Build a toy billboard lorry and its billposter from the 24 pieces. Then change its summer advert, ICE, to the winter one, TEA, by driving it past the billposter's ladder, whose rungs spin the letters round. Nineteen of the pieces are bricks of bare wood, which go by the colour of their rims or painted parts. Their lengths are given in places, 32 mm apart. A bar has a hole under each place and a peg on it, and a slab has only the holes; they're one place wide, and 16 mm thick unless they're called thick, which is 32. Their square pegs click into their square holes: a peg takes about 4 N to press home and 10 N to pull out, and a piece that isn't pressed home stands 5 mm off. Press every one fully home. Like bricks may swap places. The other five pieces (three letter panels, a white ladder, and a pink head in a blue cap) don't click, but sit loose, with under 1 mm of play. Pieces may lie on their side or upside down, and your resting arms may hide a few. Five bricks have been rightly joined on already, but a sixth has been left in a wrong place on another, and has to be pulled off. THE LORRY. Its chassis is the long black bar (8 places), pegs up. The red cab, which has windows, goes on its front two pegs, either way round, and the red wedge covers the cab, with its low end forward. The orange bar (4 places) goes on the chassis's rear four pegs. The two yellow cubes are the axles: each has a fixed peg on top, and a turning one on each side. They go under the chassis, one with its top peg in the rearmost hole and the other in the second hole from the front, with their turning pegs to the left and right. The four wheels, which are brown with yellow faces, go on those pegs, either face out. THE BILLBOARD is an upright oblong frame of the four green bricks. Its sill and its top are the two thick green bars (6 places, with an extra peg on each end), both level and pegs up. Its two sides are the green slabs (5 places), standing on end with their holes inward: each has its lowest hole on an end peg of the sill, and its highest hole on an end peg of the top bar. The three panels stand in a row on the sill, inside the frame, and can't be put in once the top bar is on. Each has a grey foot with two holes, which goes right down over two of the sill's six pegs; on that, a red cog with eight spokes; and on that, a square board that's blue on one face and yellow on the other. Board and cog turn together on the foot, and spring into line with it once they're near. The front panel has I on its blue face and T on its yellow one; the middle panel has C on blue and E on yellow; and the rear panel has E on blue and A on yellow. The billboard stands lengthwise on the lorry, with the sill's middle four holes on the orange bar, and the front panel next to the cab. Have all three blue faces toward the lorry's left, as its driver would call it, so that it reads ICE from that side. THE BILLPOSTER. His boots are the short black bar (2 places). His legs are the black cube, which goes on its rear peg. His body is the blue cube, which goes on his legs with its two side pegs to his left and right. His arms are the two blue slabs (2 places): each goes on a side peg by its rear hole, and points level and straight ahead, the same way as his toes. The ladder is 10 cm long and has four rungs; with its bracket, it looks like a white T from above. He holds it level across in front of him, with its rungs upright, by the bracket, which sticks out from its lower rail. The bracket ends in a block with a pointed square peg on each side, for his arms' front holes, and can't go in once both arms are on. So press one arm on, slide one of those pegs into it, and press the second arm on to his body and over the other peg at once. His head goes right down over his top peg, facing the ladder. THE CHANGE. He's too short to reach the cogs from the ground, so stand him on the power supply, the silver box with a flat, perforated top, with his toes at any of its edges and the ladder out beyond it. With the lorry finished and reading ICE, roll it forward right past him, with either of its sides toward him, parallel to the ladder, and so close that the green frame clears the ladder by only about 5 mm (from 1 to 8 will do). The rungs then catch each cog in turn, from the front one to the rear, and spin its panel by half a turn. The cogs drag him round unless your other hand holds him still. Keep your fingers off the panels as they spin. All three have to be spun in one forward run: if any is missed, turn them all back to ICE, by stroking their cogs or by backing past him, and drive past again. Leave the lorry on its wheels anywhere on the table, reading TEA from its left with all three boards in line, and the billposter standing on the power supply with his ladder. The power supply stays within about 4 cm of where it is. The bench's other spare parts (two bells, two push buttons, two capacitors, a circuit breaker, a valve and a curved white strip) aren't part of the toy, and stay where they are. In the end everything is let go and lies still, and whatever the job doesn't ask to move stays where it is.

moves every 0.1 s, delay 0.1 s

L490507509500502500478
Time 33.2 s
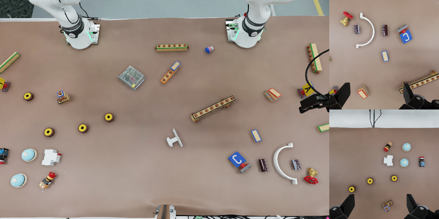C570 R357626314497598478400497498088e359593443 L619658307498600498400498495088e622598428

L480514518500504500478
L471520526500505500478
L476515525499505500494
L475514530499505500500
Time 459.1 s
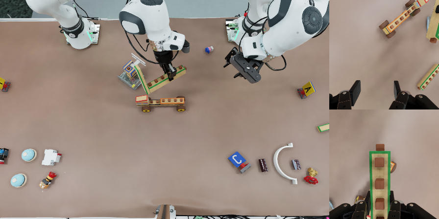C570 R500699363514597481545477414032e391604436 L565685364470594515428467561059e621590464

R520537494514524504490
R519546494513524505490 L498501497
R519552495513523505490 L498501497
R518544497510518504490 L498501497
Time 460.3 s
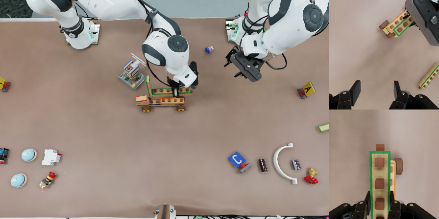C570 R506725357500600498504498400032e408625421 L565685364470594514429468563059e621590465

R506515507 L498500499
R505515506 L498499499
R506516505 L498499499
R506516505 L498498499
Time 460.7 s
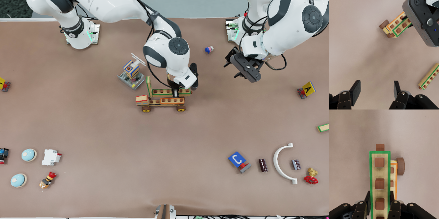C570 R505728358499600499504499400032e409626421 L565686364470594515429468562059e621590465

R507513505 L498498499
R508510504 L499498499
R508508504
R508507504
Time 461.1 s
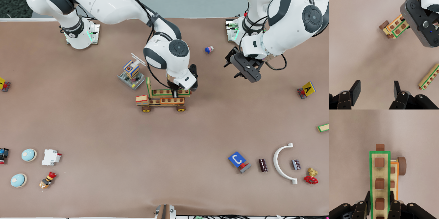C570 R505730358499600500504500400032e409627421 L565685363470594514429468563059e621590464

R508507504
R507507504
R507506504
R505505502
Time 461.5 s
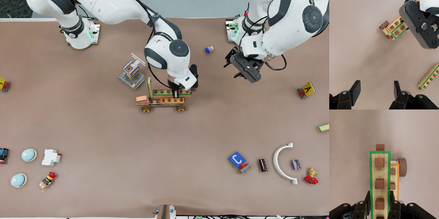C570 R506731359499600500503500400032e410628421 L564685363470594514429467562059e621590464

R503502501
hold
hold
R498499499
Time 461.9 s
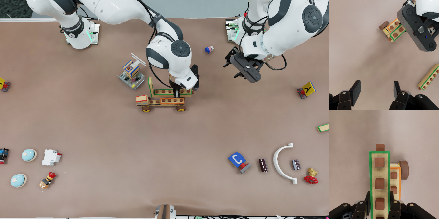C570 R507732359499600500503500400032e411628422 L564685363469594514429467562059e621590464

hold
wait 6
R498500496
R498501492
R499501489
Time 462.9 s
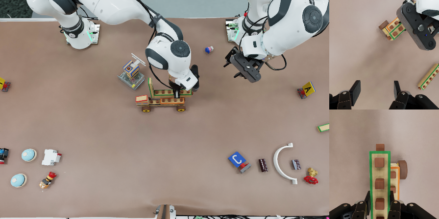C570 R507732358499600499502499400032e411629421 L564685363469594515429467562059e621590464

R500502488
R502502490
R502504491
R502505491
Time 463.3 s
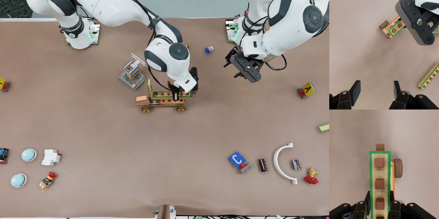C570 R506732356500600499501499400032e411629420 L565685363469594515429467562059e621590464

R502505490
R502504491
R501503493
R501501496
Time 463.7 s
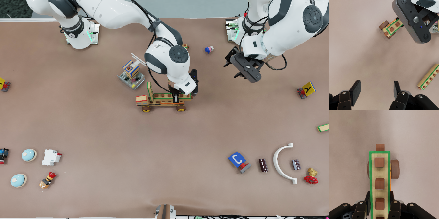C570 R507733354500600499501499400032e411631419 L565685363469594515429467562059e621590464

R500500498
hold
R499500499501498502490
hold
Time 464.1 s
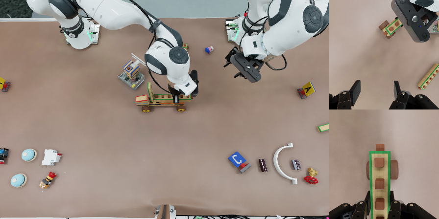C570 R507733353500600500502500400032e411632419 L565685363469594515429467562059e621590464

hold
R502501499
hold
R501502501
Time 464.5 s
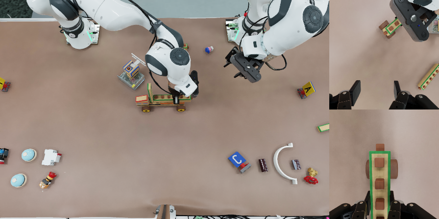C570 R507733352499600500502500400032e412633418 L565685363469594515429467562059e621590464

R500502502
R500502502
hold
hold
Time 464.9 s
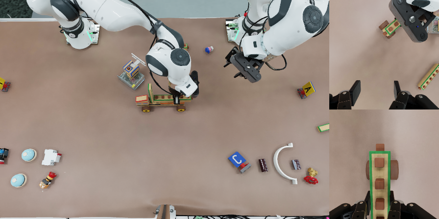C570 R507734353499600501503501400032e412634418 L565685363469594515429467562059e621590464

hold
R499500500499500501490
R499501500
R499501499
R499501499
R499501498
R499501498
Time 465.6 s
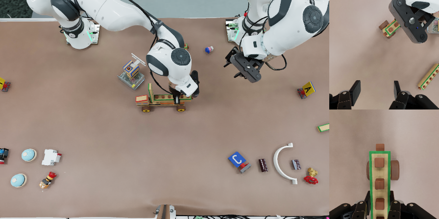C570 R507735353498600500503500400032e412634419 L564685363469594515429467562059e621590464

R499501498
hold
R499501498
R500502498
R500502498
R500502499
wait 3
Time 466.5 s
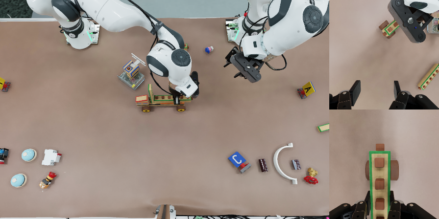C570 R507735353498600500503500400032e413634418 L565685363469594515429467562059e621590464

R499500499
R499501499
R498507500
R497513501
R497518502500500501490
R497521503
R496525503501500501490
R495531504
R495535505
R494540506502500502490
R493545506502500502490
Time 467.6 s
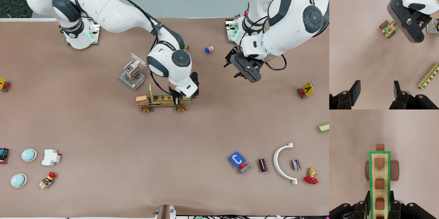C570 R507737353498600500503500400032e413635418 L564685363469594515429467562059e621590464

R492549507503500502490
R492548507503500502490
R492545507502500502490
R494533505
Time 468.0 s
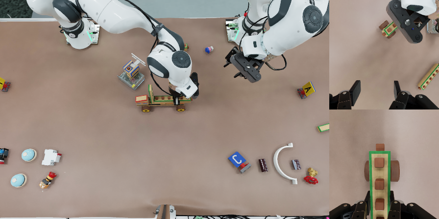C570 R507738353498600501503501400032e413636418 L564685363469594515429467562059e621590464

R496523503501500501490
R496522503
R497514501500500500490
R499507500
R499502499499500499490
R500498499
R501495498
R501492497
R501491497
R501492498
R500494498
R499497499
R499500500
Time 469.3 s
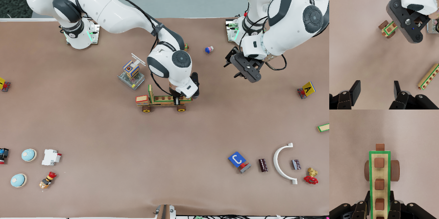C570 R507737353498600500503500400032e413636418 L564685363469594515429467562059e621590464

R498503500
R498503500
R498503500
R498503500
R499502500
R499502501
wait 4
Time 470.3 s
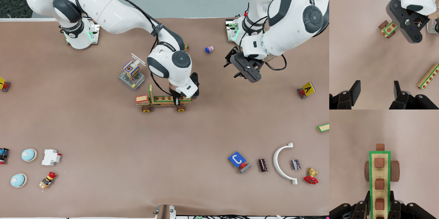C570 R507738353498600500503500400032e413636418 L564685363469594515429467562059e621590464

R498501500
R497501500
R497501500
R497501500
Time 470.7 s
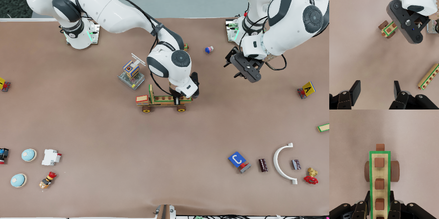C570 R507738353499600499503499400032e413635418 L564685363469594515429467562059e621590464

R497501500
R498501500
hold
hold
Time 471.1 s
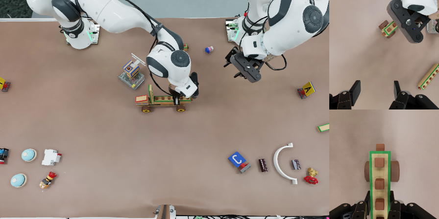C570 R507738353499600499503499400032e413635418 L564685363469594515429467562059e621590464

hold
R499500500
R499499500
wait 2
R499499500500500501516
R499498500500500501516
R499499500500500501516
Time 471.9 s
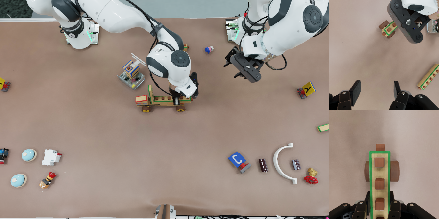C570 R507738352498600499503499400036e413635418 L564685363469594515429467562059e621590464

R500499501501500500511
R502489502 L514505501501497498483
R504481502 L528510502501494497483
R504474503 L542515503501492495484
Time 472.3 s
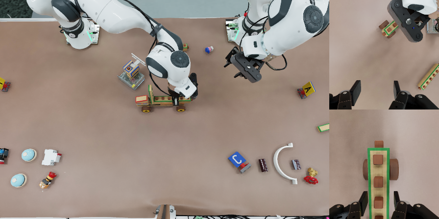C570 R506738352498600499503499400048e412634418 L565685363469594515429467562051e622590464

R504475503 L539514503501493495500
R505472503 L542515504500492494500
R505471503 L544515504500491493500
R505469502 L549517503500490492500
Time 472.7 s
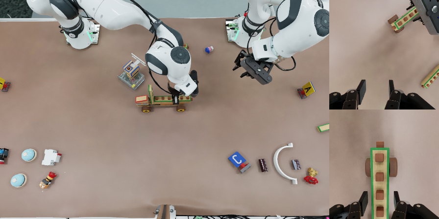C570 R505732352497600499503499400048e412632419 L576689364470594515424467556042e623590466

R506474502 L541514502499491493500
R506481502 L541515500499491494500
R506489503 L543516500498490493500
R506494503 L548518500498489492500
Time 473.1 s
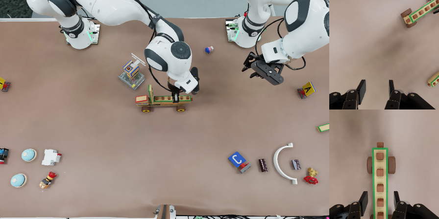C570 R505726352497600498503498400048e411630420 L588693365473595514418470549042e624590468

R506495503 L540515500498491493500
R507495503 L541515500498491493500
R507495503 L543515499498491493500
R506496502 L549517498499490493500
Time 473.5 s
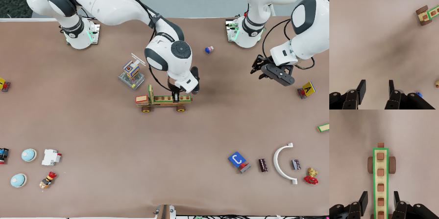C570 R506725352497600498503499400048e411630420 L600697365476596512414473543042e624590470

R505499502 L540514499499491494500
R503501501 L542514499499491493500
R502503500 L543515498498491493500
R501503500 L548517498498490492500
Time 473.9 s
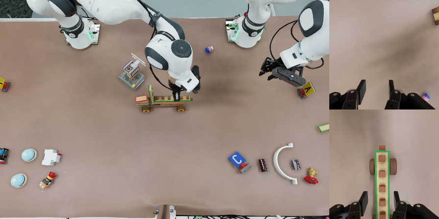C570 R507724353498600500503500400048e411630420 L611701365478597511410476536042e624590470

R501503499 L540515498499491493500
R501502499 L541516500499491493500
L543517499499490493500
L548519499499490493500
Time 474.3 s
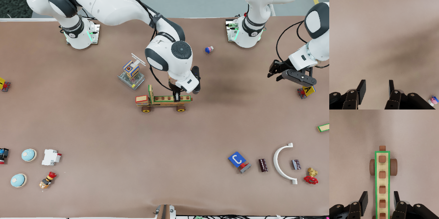C570 R507725353498600500503500400048e411631420 L621704365481598509407479529042e625590470

L540516499499491493500
L542518500500491493500
L544519500500491493500
L549521500500490493500
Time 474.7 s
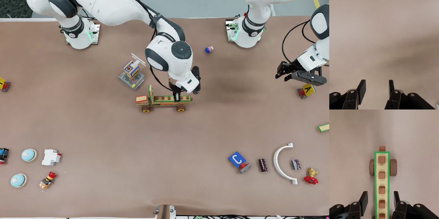C570 R507725353498600500503500400048e411631420 L632707366483598506404482522042e625590470

L541519499500492494500
L542520499500491494500
L544521500500491493500
L549522500500490492500
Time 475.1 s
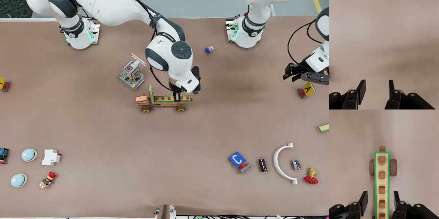C570 R507725353498600500503500400048e411631420 L645711367486599504402486513042e626590468

L541520500501492493500
L542520500501492494500
L544520500501491494500
L551522499500490493500
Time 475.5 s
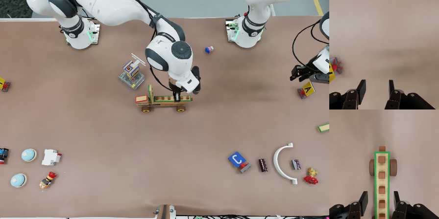C570 R507725353498600500503500400048e411631420 L656715368489599503401489505042e627590465

L543519499500492494500
L544519499501492494500
L545520498501492494500
L549520497501491493500
